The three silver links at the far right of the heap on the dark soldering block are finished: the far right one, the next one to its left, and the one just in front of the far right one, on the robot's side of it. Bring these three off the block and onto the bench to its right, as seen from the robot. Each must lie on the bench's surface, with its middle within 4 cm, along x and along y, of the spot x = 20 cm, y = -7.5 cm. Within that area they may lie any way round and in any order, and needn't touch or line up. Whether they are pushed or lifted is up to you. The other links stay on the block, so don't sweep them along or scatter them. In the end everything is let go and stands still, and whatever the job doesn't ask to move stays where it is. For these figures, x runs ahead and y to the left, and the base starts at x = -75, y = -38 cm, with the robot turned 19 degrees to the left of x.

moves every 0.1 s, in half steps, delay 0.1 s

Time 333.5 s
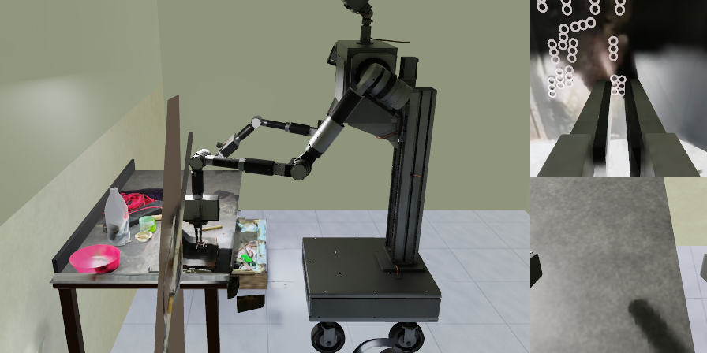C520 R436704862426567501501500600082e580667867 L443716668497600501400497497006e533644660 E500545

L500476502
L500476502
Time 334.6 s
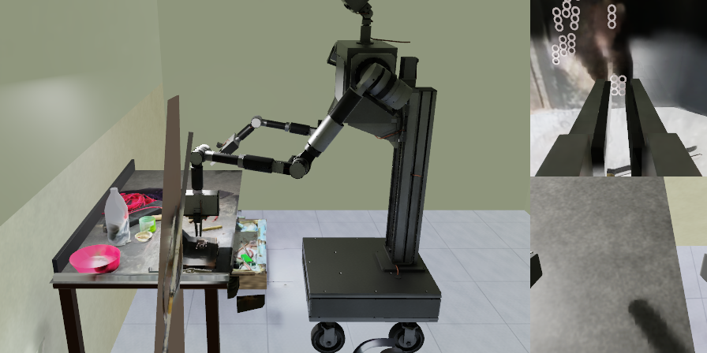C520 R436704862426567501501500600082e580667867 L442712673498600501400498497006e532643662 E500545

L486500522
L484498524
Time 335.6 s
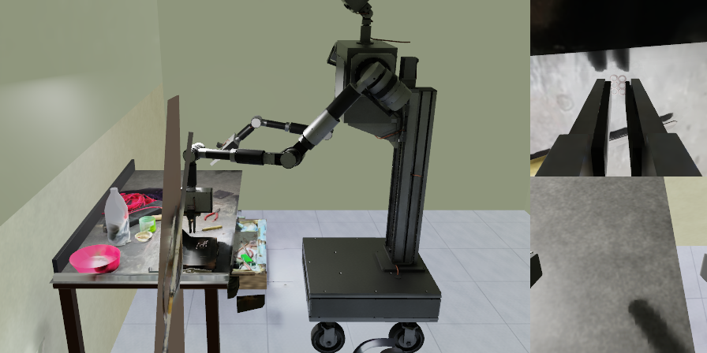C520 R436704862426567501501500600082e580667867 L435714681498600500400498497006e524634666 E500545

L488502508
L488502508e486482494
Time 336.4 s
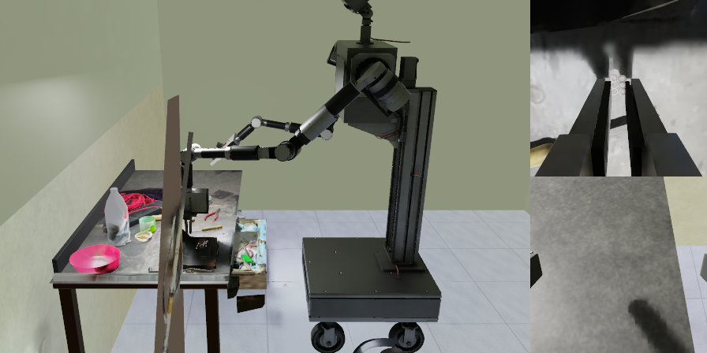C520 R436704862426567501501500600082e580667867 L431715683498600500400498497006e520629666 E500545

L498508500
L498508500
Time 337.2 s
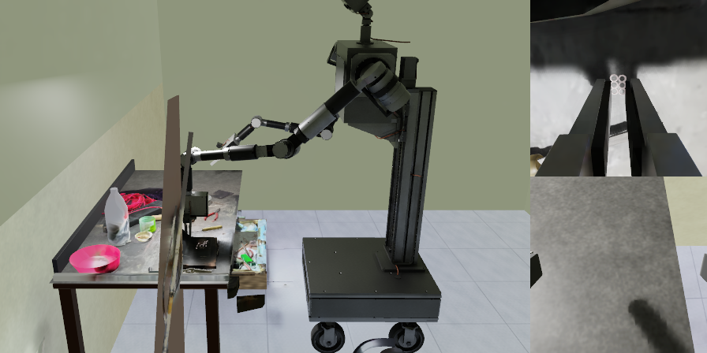C520 R436704862426567501501500600082e580667867 L431719684497600501400497497006e518627666 E500545

L500500500500500500506
hold
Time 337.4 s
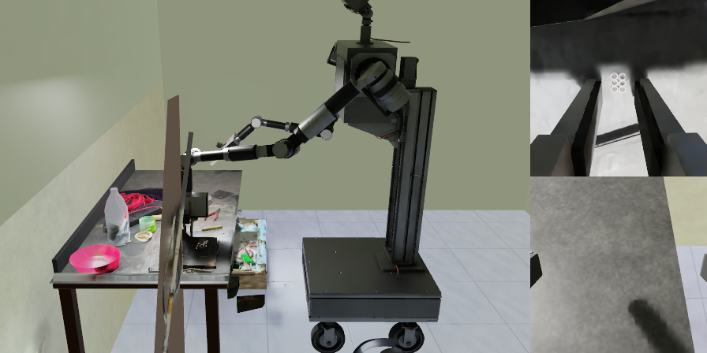C520 R436704862426567501501500600082e580667867 L431719684498600501400498497015e518627666 E500545

hold
hold
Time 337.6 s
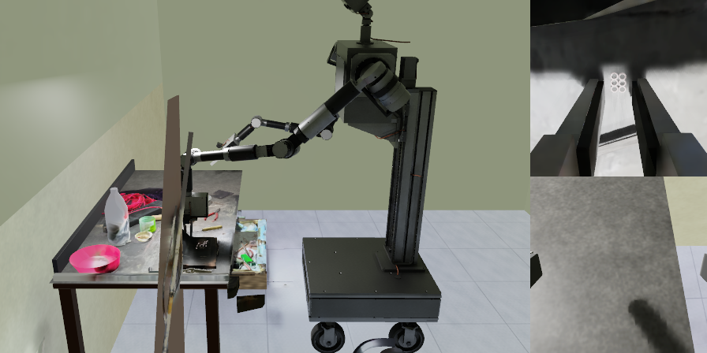C520 R436704862426567501501500600082e580667867 L431719684498600501400498497013e518627666 E500545

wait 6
L504490498
L508478498
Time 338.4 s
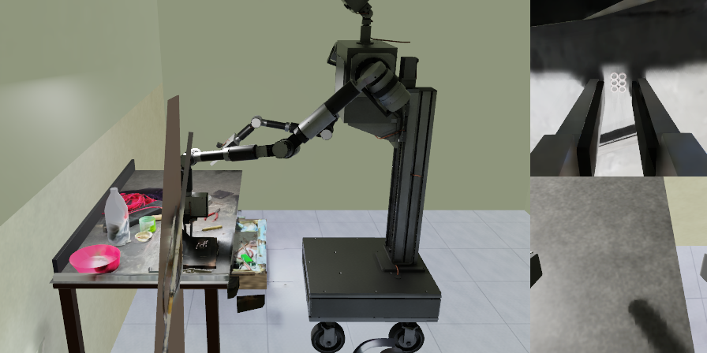C520 R436704862426567501501500600082e580667867 L431718684498600501400498497013e519628665 E500545

L508474498
L510476498
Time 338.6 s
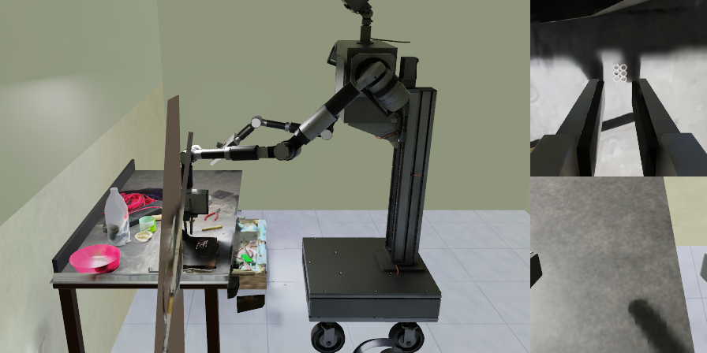C520 R436704862426567501501500600082e580667867 L432715684497600501400497498013e520629664 E500545

L514482490
L518490484500502502500
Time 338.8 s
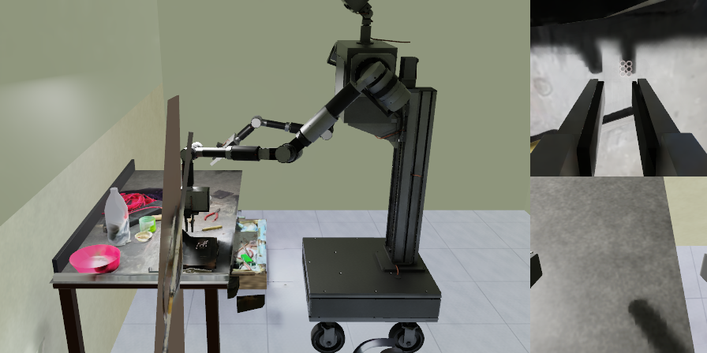C520 R436704862426567501501500600082e580667867 L433713683497600501400497498013e522632663 E500545

L520492480
L520492482
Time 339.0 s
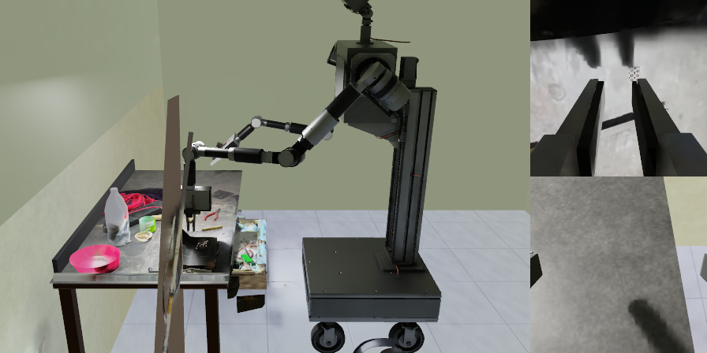C520 R436704862426567501501500600082e580667867 L435712681497600501400497498013e524635661 E500545

L520492482
L518492482
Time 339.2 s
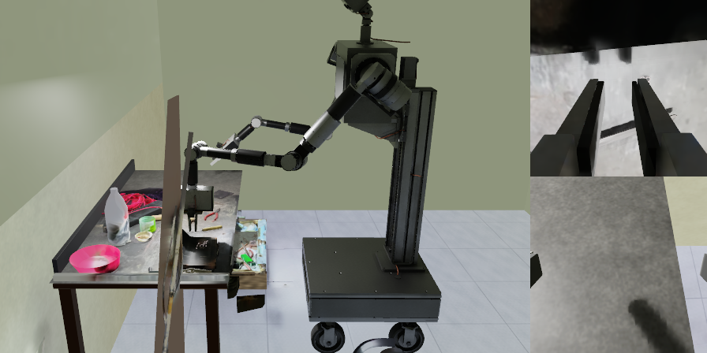C520 R436704862426567501501500600082e580667867 L437711679497600501400497498013e526637659 E500545

L514496480
L512500476
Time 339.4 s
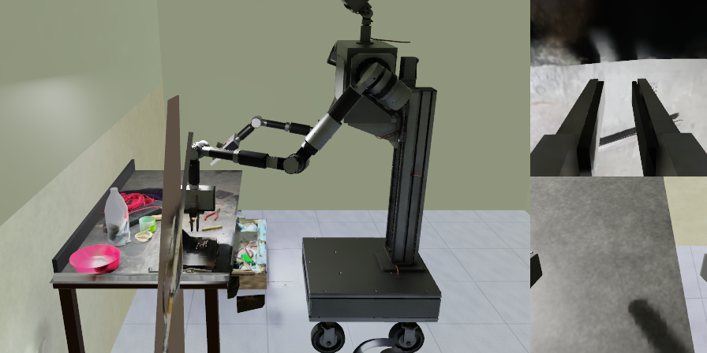C520 R436704862426567501501500600082e580667867 L438710677496600501400496498013e528639657 E500545

L510502476
L508504478
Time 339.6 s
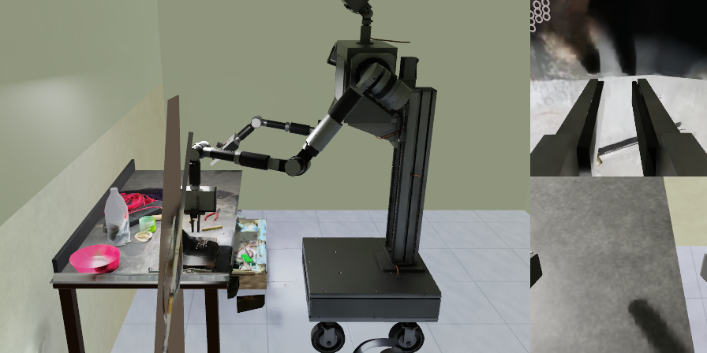C520 R436704862426567501501500600082e580667867 L439710675496600500400496498013e529640656 E500545

L508502482
L508502484500502500500
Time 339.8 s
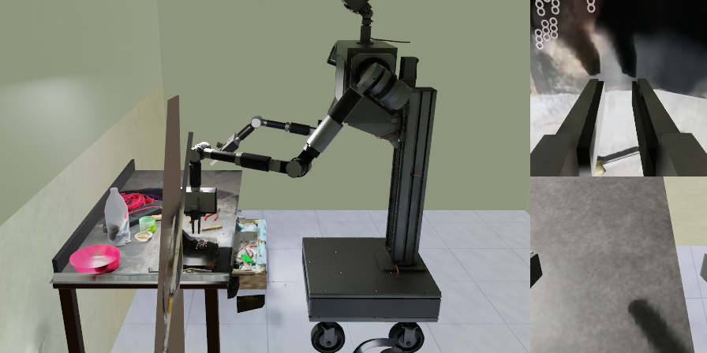C520 R436704862426567501501500600082e580667867 L440710673496600500400496498013e530641655 E500545

L506502484
L506502486
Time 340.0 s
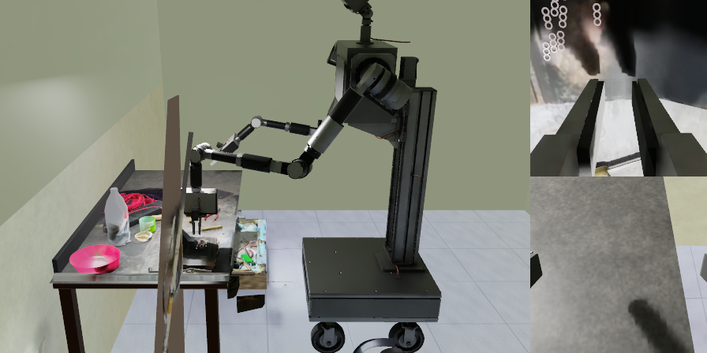C520 R436704862426567501501500600082e580667867 L441711671496600501400496499013e530641653 E500545

L506500488
L504500492
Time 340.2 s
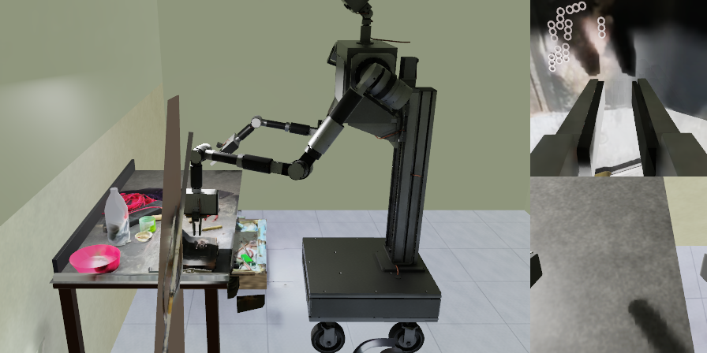C520 R436704862426567501501500600082e580667867 L441711670496600500400496499013e531642653 E500545

L502502494
L500504494
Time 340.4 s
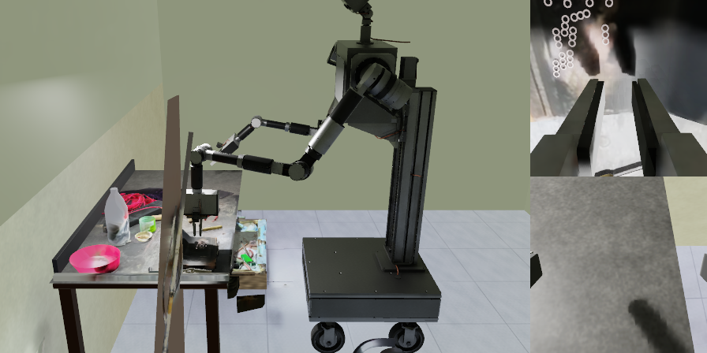C520 R436704862426567501501500600082e580667867 L442711669497600500400497499013e531642652 E500545

L500506492
L502506492
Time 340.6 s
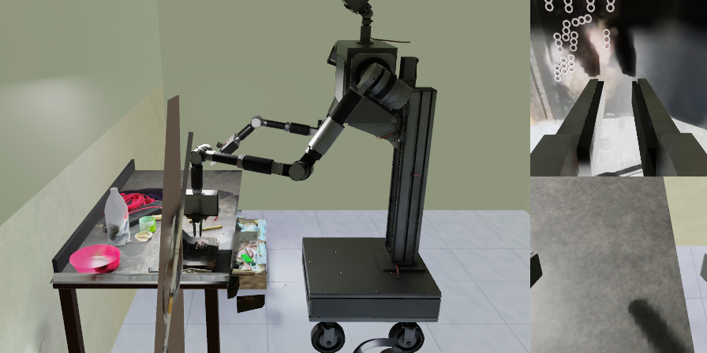C520 R436704862426567501501500600082e580667867 L442711669496600501400496499013e531642652 E500545

L502504492
L502504492
